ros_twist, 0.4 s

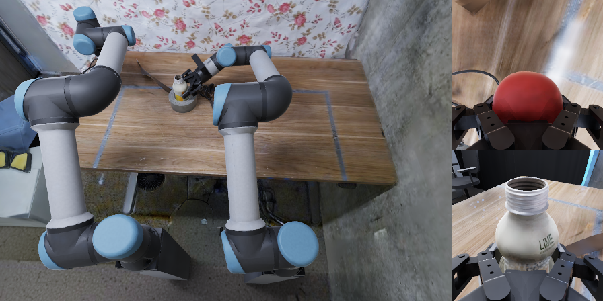R 677 181 83, -46 78 -42, 87 50 -1, 62. L 802 539 73, -1 0 -100, -95 -31 1, 63. Camera -124 -50 947, 49 1 -87, 4 -100 1

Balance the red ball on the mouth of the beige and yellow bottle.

right_twist: {linear: {x: 0.000, y: 0.000, z: 0.000}, angular: {x: 0.00, y: 0.00, z: 0.00}}
right_gripper: {position: 0.023}
left_twist: {linear: {x: -0.082, y: -0.231, z: 0.139}, angular: {x: 0.00, y: 0.00, z: 0.00}}
left_gripper: {position: 0.023}
